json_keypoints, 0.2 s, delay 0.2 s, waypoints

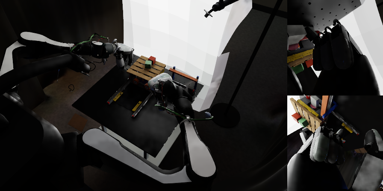R 386 -170 133, -25 23 -94, -68 -74 0, 52, tips 35 109 72, 37 33 78, 23 74 6, 39 72 -7, 54 70 -19. L 569 134 44, -4 -73 -68, 100 0 -7, 27, tips 35 -100 74, 36 -47 76, 19 -74 13, 34 -73 -1, 49 -73 -14. Camera -164 -429 899, 55 34 -77, 53 -85 0
{"right": {"points": [416.4, -197.4, 245.4, 410.9, -142.8, 132.7, 362.0, -196.3, 132.4], "thumb": [35.1, 108.9, 71.7], "index": [37.0, 32.7, 78.0], "middle": [23.1, 74.3, 5.8], "ring": [38.7, 72.4, -6.9], "little": [54.2, 70.5, -19.4]}, "left": {"points": [574.6, 221.3, 125.7, 592.6, 133.6, 42.5, 546.0, 133.5, 45.6], "thumb": [35.5, -100.2, 74.1], "index": [35.7, -47.0, 76.4], "middle": [19.3, -73.6, 13.4], "ring": [34.0, -73.2, -0.6], "little": [48.6, -72.9, -14.3]}}

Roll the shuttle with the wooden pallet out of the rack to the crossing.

{"right": {"points": [416.3, -197.2, 246.0, 412.1, -141.3, 133.3, 360.7, -197.4, 133.0], "thumb": [35.2, 108.3, 71.7], "index": [37.1, 33.8, 77.8]}, "left": {"points": [585.9, 223.7, 126.7, 588.5, 135.7, 44.5, 567.7, 136.3, 45.9], "thumb": [35.5, -100.1, 74.0], "index": [35.7, -47.1, 76.4], "little": [48.5, -72.9, -14.4]}}
